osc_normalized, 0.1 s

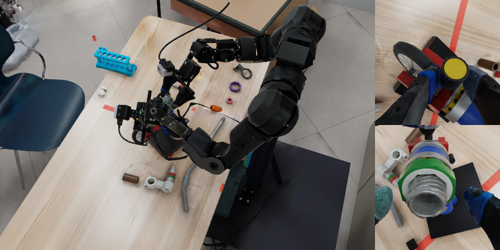R 340 30 197, 33 68 -66, 73 -63 -28, 71. L 398 113 171, 46 -30 -84, 22 -88 43, 23. Camera -20 739 1240, 21 -52 -83, -93 -38 0

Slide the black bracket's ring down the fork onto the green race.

[-0.023, -0.039, 0.040, -0.004, -0.006, 0.014, -0.56, -0.002, 0.005, 0.001, 0.017, 0.009, 0.005, 1.00]
